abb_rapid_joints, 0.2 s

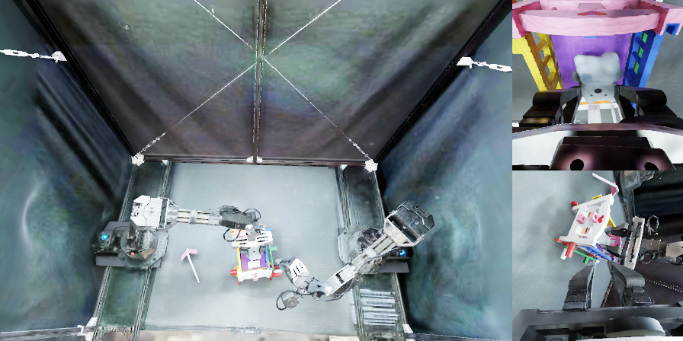R joints 39 -6 34 -60 59 25, -93 -101 172, 42 65 -63, 48 44 76, 22. L joints 3 23 -4 -17 66 -90, -46 -5 108, -27 -11 -96, 14 -99 7, 40. Camera -262 9 1215, 47 -1 -88, 2 -100 2
T_ROB_R: MoveAbsJ [39.3,-5.5,34.0,-59.5,58.8,24.7], vmax, fine, tool0;
T_ROB_R: g_MoveTo 21.8;
T_ROB_L: MoveAbsJ [3.0,22.6,-4.0,-17.4,66.2,-89.5], vmax, fine, tool0;
T_ROB_L: g_MoveTo 40.0;

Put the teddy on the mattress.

T_ROB_R: g_MoveTo 22.7;
T_ROB_L: MoveAbsJ [3.0,23.5,-3.4,-17.3,66.2,-89.5], vmax, fine, tool0;
T_ROB_L: g_MoveTo 0.0;
